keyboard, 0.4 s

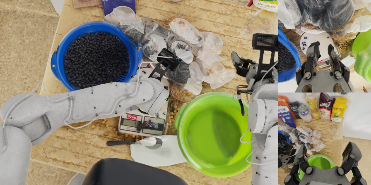R 316 973 297, 7 60 79, 100 0 -9, 120. L 65 1187 251, 19 94 28, 82 0 -57, 24. Camera 1277, 0 98 19, 100 0 0

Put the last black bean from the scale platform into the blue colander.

L> d9 f7 s4
